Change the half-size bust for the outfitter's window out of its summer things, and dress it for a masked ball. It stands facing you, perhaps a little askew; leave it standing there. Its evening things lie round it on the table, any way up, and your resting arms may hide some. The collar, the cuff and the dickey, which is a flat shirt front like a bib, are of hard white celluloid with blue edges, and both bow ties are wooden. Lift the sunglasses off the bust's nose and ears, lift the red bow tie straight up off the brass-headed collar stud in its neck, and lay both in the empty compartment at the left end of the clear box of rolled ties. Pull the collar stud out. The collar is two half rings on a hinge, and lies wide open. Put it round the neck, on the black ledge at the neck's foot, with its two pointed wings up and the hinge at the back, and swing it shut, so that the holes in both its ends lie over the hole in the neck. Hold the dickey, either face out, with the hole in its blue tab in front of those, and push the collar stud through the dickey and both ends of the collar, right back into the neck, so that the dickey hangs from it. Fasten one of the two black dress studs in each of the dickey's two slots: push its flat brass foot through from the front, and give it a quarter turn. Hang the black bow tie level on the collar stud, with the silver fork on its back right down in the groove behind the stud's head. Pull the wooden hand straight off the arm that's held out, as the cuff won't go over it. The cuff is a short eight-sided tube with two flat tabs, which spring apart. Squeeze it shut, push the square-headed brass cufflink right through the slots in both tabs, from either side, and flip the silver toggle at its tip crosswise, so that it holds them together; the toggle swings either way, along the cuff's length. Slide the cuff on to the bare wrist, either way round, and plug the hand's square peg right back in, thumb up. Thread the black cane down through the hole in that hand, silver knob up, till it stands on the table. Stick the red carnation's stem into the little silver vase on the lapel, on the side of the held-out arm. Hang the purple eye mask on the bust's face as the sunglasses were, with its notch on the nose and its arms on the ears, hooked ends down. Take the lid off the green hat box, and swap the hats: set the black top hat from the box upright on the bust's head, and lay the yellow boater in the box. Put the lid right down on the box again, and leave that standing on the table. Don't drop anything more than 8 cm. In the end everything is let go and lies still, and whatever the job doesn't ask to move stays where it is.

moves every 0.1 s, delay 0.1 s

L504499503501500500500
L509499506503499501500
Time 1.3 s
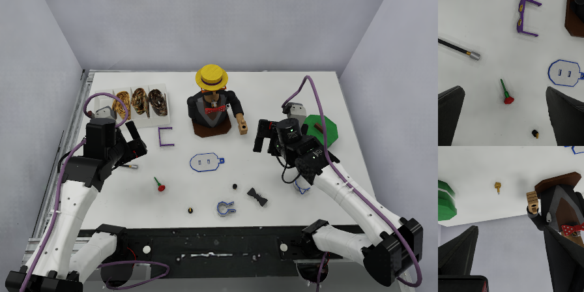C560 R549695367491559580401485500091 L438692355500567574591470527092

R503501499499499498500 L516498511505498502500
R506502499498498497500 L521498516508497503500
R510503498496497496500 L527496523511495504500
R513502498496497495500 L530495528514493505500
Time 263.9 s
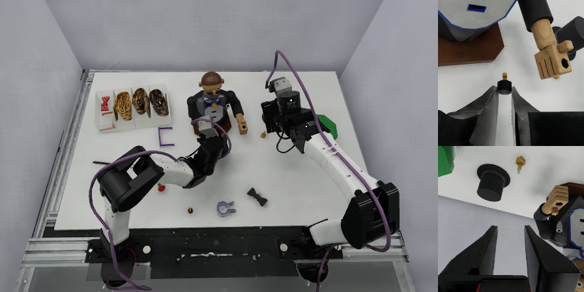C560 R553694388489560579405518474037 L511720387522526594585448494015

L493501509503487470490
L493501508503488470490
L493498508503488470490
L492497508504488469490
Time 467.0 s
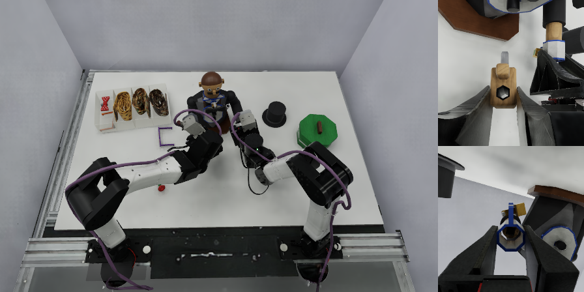C560 R529718398483516597406527479036 L503713377514549586577440521026

R499502504
R500502502
hold
hold
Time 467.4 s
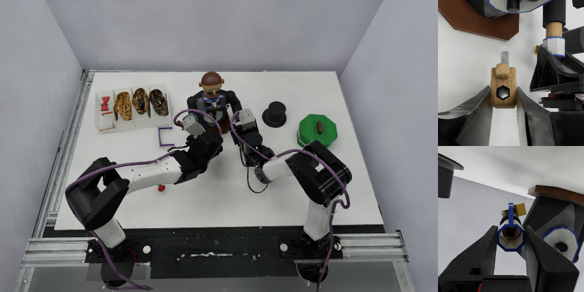C560 R528718399483517597406527479036 L503713377514549586577440521026

hold
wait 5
R500500503
R499500506
R498500509
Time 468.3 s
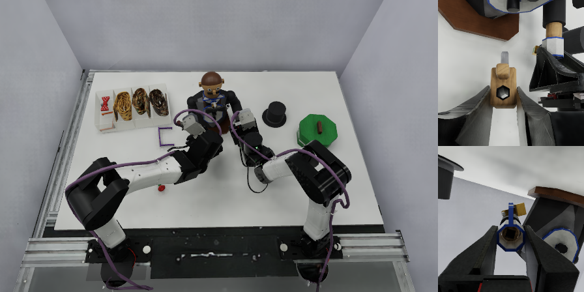C560 R529719399483517597406527479036 L503713377514549586577440521026

R498500510
R498500507
R499500506
R499500506
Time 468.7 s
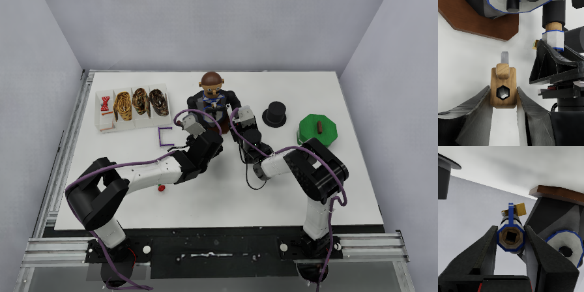C560 R528719402484517597406527480036 L503713377514549586577440521026

R498500505
R498500507
R498500507
R498500506
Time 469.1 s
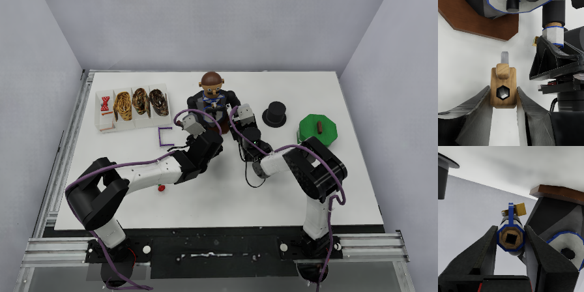C560 R528719404483517597406527479036 L503712377514549586577440521026

R499500504
hold
hold
hold
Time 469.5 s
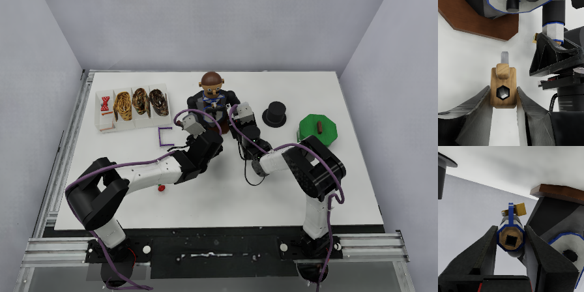C560 R527719406483517597406527479036 L503712377514549586577440521026

hold
R500501501
R500501500500500500526
R500501500500500500526
R500501500500500500524
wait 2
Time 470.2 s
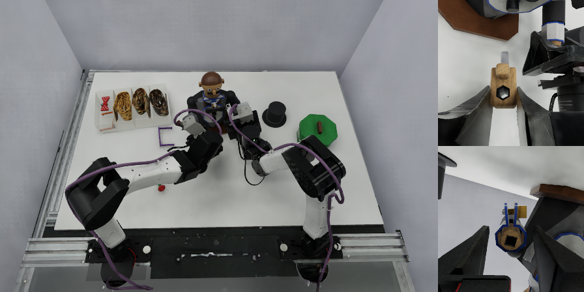C560 R527719406483517597406527479061 L503712377514549586577440521026

hold
hold
R500499496
R500499493
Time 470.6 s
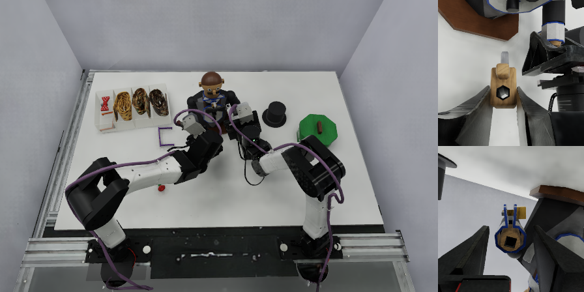C560 R527719406483517597406527479061 L503712377514549586577440521026

R501499488
R502499483
R504499478
R504495477
R502489479503500503500
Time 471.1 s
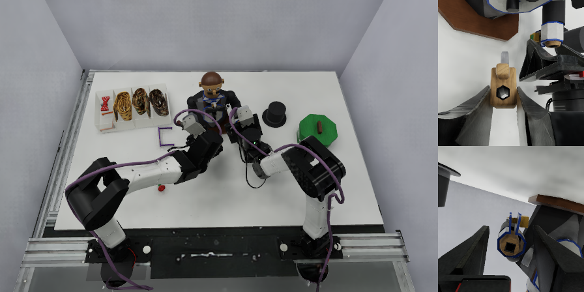C560 R528722403483520596407528478061 L503712377514549586577440521026

R502486484504501503500
R504488486503501503500
R504490486503502502500
R505491485502502502500
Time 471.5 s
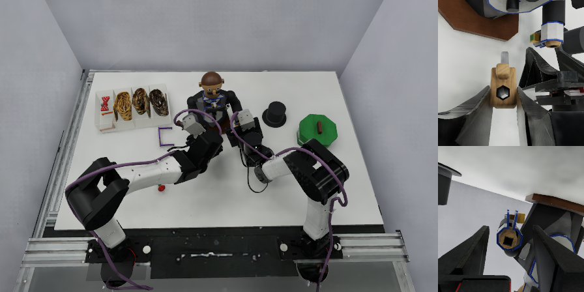C560 R529722399482519596407528477061 L503712377514549586577440521026

R504491484502502502500
R504490486502502502500
R504491489502502502500
R503492491502502503500
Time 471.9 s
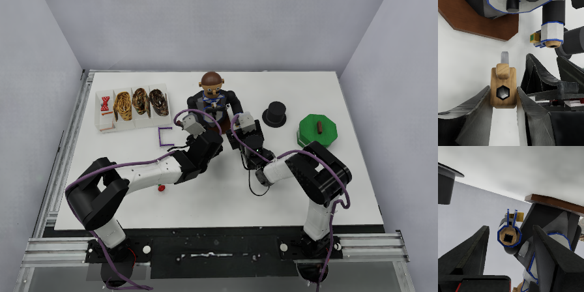C560 R529721397482519596407528477061 L503712377514549586577440521026

R503493492502502502500
R503493492502502502500
R502493493502502502500
R502493494502501502500
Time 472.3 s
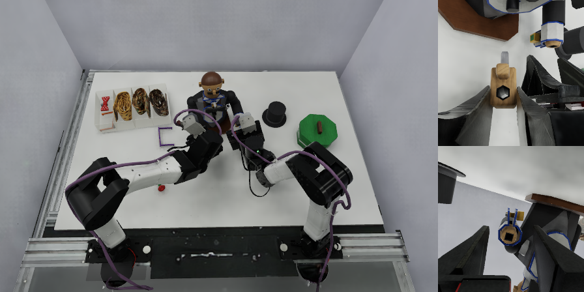C560 R529721396482519597407528477061 L503712377514549586577440521026

R501494497502501502500
R501497499
hold
hold
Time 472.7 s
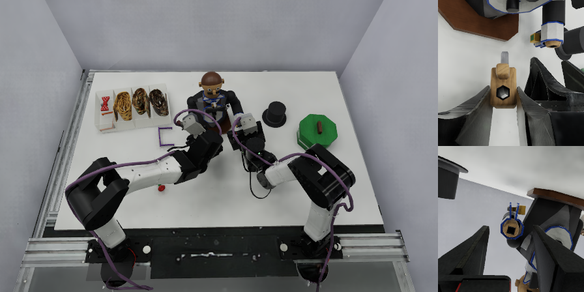C560 R530719395483516597406527479061 L503712377514549586577440521026

R500502500
R499502500
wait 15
R505503498497500500500
R509504495494501499500
R517504490490501498500
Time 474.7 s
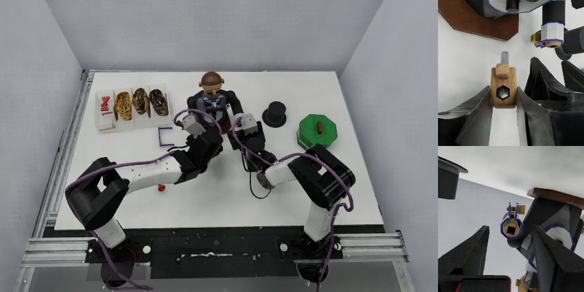C560 R530719395483517597406527479061 L503712377514549586577440521026

R521502485488500498500 L500501499
R531497479485501499500 L502501499500500502490
R539498475481501499500 L504502499500500504490
R536503474481501498500 L505502499501500505490
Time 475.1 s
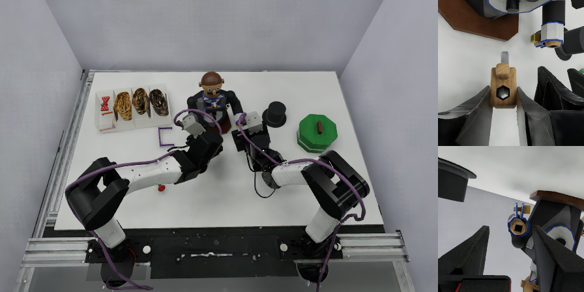C560 R535717391484525596406525478061 L503712377514548586577440521026

R537505471479500498500 L507505499501500508490
R537510467477499498500 L508510498500499510490
R539510465475499498500 L510511497500500512490
R540504464476500499500 L514511499501499516490
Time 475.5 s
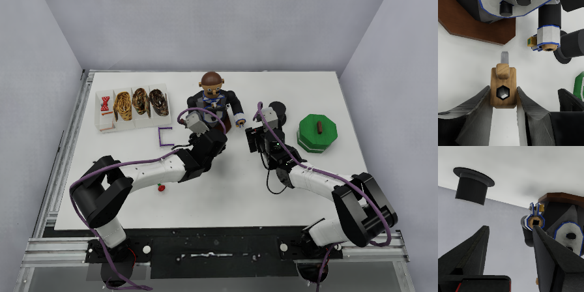C560 R546712385486537592405522476061 L506712378511547588579443521026

R537500465476499499500 L516511500502499519490
R534496467477498500500 L518512501502498521490
R534492468478498501500 L518512500502498523490
R534492466478497501500 L516513499502497524490
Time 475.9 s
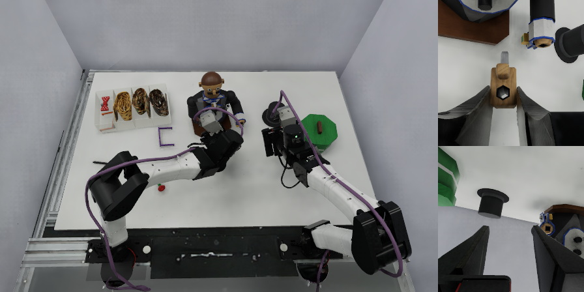C560 R558709378488553584404516476061 L513713380505546589586453520026

R530493466479496500500 L513511499503497523490
R530490466479495501500 L511512499503497523490
R530488465480495501500 L509512499503497524490
R531486465480495502500 L509511500503497524490
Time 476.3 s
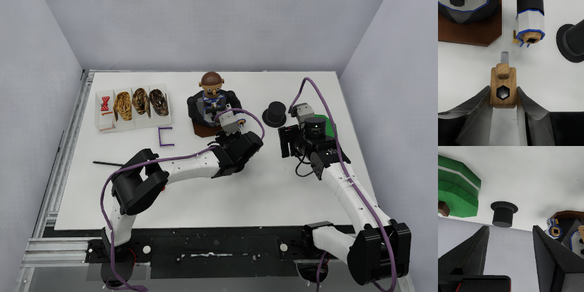C560 R570705371488566575404510476061 L521714381497543590592466519026

R530485465481495502500 L514511500503497526490
R526486467482494502500 L515511499503497526490
R520490471484494502500 L513510498503497525490
R515495474485494502500 L508510497503497522490
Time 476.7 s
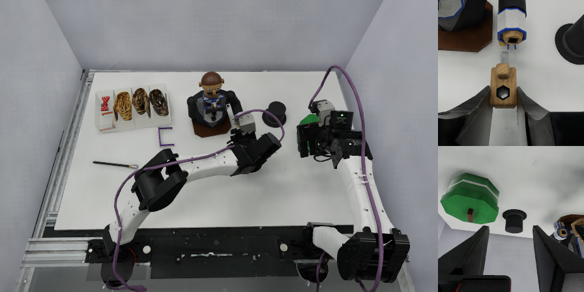C560 R580699365489574567403506477061 L528715384489538592596479520026

R511496477487494503500 L503508497503497520490
R509495481490494503500 L500506497503497516490
R504495487494495502500 L496504500502497512490
R499497491497495502500 L493505501501498509490
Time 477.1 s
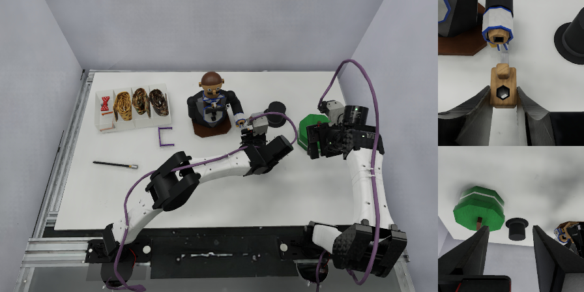C560 R587697360487581558403502476061 L533716385483533593597492521026

R496498494498496502500 L493504501500498507490
R496497496499496502500 L493505502500499506490
R497497496499497501500 L494505504500499506490
R497497496499497501500 L493506504500499506490
